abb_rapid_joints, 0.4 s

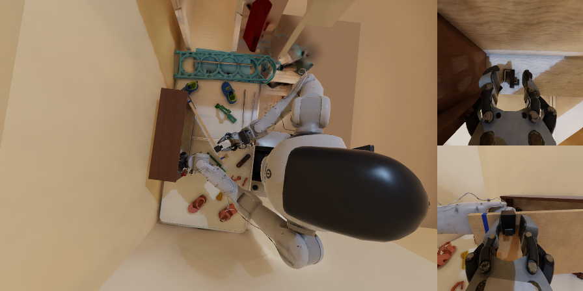R joints -108 -46 56 -120 -70 14 -34, 317 -87 315, 80 50 31, 53 -85 -1, 38. L joints 52 -102 -57 -57 79 36 -40, 576 20 108, 71 3 -71, 5 -100 0, 46. Camera 323 -55 1189, 1 -4 -100, -99 -12 0
T_ROB_R: MoveAbsJ [-108.0,-46.4,55.8,-120.2,-70.4,13.6,-34.3], vmax, fine, tool0;
T_ROB_R: g_MoveTo 38.0;
T_ROB_L: MoveAbsJ [52.5,-101.8,-56.7,-56.6,78.9,36.0,-40.0], vmax, fine, tool0;
T_ROB_L: g_MoveTo 45.8;

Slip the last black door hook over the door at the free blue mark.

T_ROB_R: MoveAbsJ [-106.8,-43.0,60.5,-118.1,-65.1,9.9,-35.7], vmax, fine, tool0;
T_ROB_R: g_MoveTo 38.1;
T_ROB_L: MoveAbsJ [51.6,-100.8,-54.6,-56.1,76.1,37.2,-39.5], vmax, fine, tool0;
T_ROB_L: g_MoveTo 45.4;
